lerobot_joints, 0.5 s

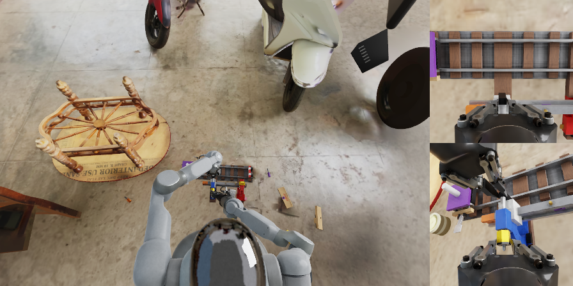R joints -43 67 -30 87 86 -12 36, 441 46 124, 51 40 -76, -4 -87 -49, 24. L joints -7 -83 80 -45 -147 40 -47, 535 42 126, -1 2 -100, -4 -100 -2, 14. Camera 46 17 1541, 47 1 -88, 0 -100 -1
{"right_j1.pos": -43.4, "right_j2.pos": 66.6, "right_j3.pos": -29.5, "right_j4.pos": 86.9, "right_j5.pos": 86.2, "right_j6.pos": -11.9, "right_j7.pos": 35.5, "right_grip.pos": 25, "left_j1.pos": -7.1, "left_j2.pos": -82.8, "left_j3.pos": 79.8, "left_j4.pos": -44.6, "left_j5.pos": -147.4, "left_j6.pos": 40.4, "left_j7.pos": -47.1, "left_grip.pos": 14}

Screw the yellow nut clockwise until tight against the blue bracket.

{"right_j1.pos": -48.1, "right_j2.pos": 62.7, "right_j3.pos": -24.3, "right_j4.pos": 78.0, "right_j5.pos": 91.6, "right_j6.pos": -11.2, "right_j7.pos": 3.5, "right_grip.pos": 0, "left_j1.pos": -7.1, "left_j2.pos": -82.8, "left_j3.pos": 79.8, "left_j4.pos": -44.6, "left_j5.pos": -147.4, "left_j6.pos": 40.5, "left_j7.pos": -47.0, "left_grip.pos": 0}
